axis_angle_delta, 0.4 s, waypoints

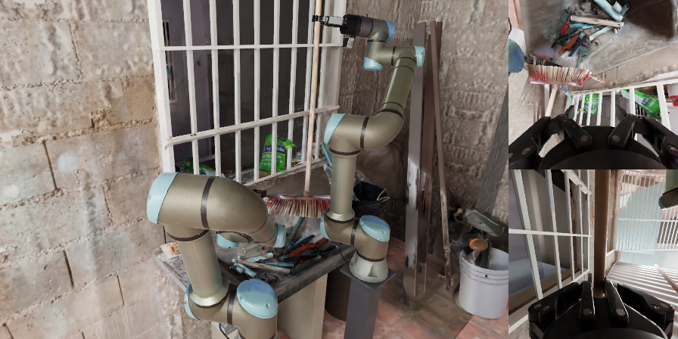R 349 -290 974, 46 88 14, -89 46 0, 21. L 375 21 325, 57 -75 -35, 77 63 -10, 87. Camera -592 804 909, 72 -60 -36, -64 -77 0

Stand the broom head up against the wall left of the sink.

right position: 5.2 10.0 0.0; rotation: -0.01 -0.01 1.00 6.5; gripper: 0.0
left position: -1.5 -8.2 -1.2; rotation: -0.32 -0.66 -0.68 13.2
